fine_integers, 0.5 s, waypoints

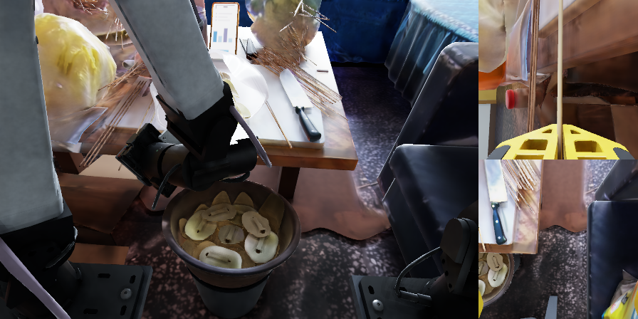R 270 -269 738, 46 2 -89, 2 -100 -1, 94. L 227 201 449, 56 70 -45, -1 -53 -85, 1. Camera -138 19 798, 73 1 -69, 3 -100 3
26969,-26859,73794,-30398,-207,-7408,9400,22713,20063,44882,-20609,3531,-6211,63

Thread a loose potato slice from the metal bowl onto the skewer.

25495,-24691,71991,-30318,-1471,-6963,5204,21500,20124,45006,-20587,3262,-6012,0
